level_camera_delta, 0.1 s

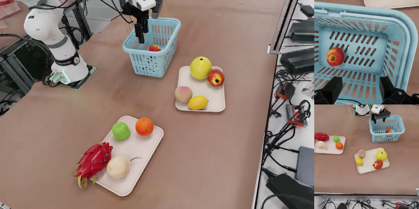R -123 537 903, -4 99 10, -21 8 -97, 67. Camera 732, -8 75 65, 99 11 0

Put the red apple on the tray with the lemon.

R507515525502506502500
